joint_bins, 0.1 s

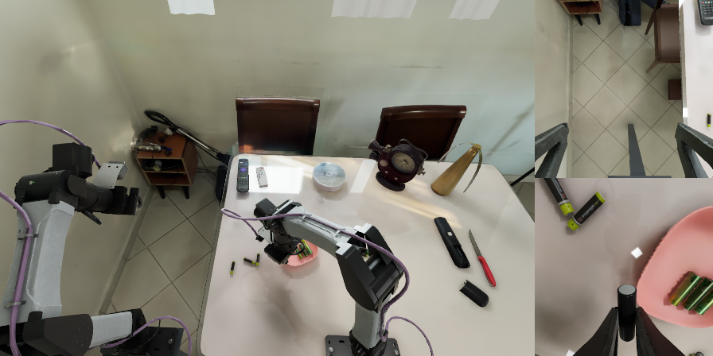R joints 43 107 76 -61 0 -7, 242 -86 74, -2 -3 -100, 77 -64 0, 13. L joints 13 74 90 -78 5 12, 277 356 305, 48 1 -88, -1 -100 -2, 90. Camera -109 -49 885, 64 2 -76, 4 -100 0

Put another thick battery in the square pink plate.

122 128 128 128 128 134 23 128 128 128 128 128 128 255
